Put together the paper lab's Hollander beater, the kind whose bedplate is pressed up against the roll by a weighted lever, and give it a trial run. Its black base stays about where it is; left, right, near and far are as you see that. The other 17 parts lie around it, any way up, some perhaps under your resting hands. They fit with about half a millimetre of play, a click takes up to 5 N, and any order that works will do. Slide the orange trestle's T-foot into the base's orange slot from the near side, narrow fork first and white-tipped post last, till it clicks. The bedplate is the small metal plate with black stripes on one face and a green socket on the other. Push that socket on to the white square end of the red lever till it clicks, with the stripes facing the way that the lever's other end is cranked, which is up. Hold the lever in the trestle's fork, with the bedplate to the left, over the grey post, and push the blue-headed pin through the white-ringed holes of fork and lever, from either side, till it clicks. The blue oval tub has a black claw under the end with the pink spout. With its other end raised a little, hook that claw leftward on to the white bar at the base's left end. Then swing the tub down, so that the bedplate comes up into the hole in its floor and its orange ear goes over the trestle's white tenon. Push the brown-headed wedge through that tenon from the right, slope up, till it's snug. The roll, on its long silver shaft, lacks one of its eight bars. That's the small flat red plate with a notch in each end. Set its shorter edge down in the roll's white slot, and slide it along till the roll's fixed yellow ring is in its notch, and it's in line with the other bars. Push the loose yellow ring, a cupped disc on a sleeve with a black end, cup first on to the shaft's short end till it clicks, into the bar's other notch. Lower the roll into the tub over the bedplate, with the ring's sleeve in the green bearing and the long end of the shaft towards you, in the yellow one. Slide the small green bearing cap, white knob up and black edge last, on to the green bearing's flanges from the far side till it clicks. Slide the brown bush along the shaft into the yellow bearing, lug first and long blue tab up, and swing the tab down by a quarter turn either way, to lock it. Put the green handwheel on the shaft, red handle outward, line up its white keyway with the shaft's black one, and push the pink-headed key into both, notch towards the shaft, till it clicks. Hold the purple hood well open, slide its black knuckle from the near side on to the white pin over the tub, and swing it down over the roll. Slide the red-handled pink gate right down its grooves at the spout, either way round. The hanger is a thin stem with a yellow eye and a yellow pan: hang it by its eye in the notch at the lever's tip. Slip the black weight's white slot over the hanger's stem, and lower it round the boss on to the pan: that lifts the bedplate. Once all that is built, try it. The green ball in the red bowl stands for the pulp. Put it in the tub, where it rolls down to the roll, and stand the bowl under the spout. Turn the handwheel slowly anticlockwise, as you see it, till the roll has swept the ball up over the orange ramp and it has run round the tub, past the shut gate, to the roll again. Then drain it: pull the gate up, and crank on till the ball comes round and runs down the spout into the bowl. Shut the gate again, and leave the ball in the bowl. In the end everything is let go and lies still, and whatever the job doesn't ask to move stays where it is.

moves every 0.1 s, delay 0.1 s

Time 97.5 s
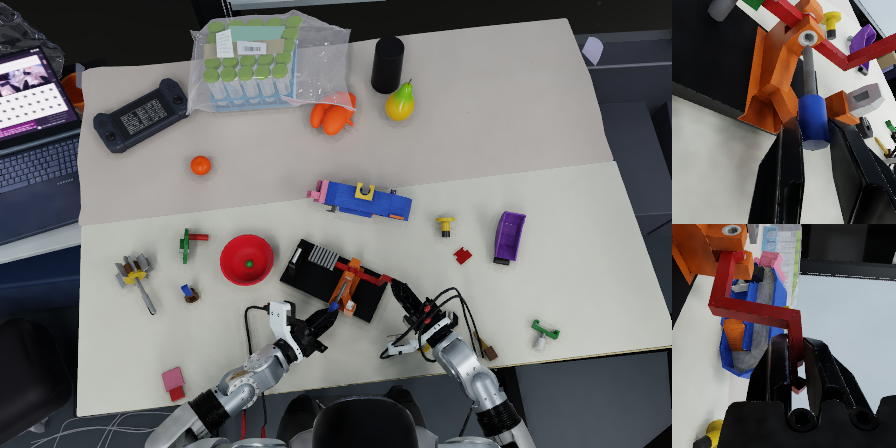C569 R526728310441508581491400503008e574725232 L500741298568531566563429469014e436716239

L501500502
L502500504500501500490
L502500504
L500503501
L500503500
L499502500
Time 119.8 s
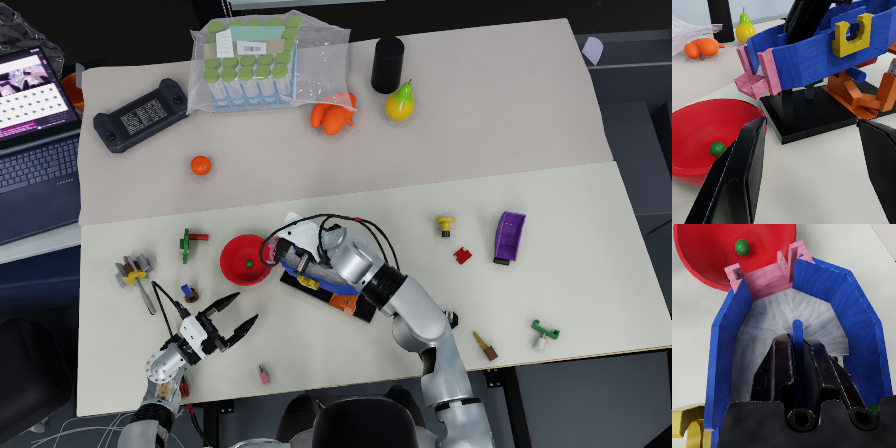C569 R482731324452585522544501590005e534689282 L461730299576504565565500424048e430704233

hold
R501500500504499506496
R503500499507500511496
R503500497509500516496
R504500497510500517496
R501499498507500511496
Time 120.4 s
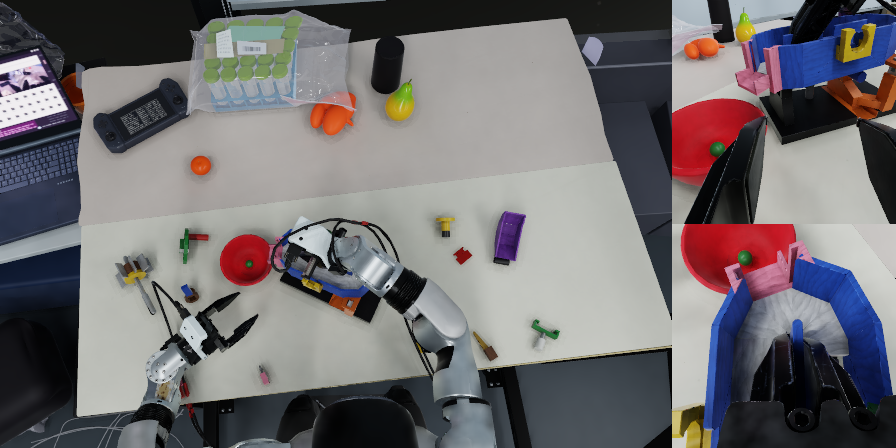C569 R484732323438573528542501591005e542695283 L461730299576504565565500424048e430704233

R500499499503500505496
hold
hold
hold
R500500500500501501516
R500500500500501501516
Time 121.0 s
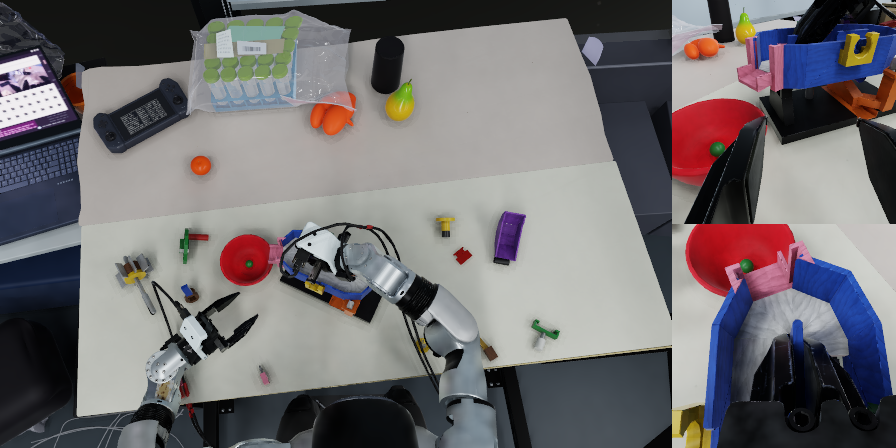C569 R484731323435570531543499590013e546699282 L461730299576504565565500424048e430704233

R500501499499500500511
R500503497
R500504498
R500503498
R500503499
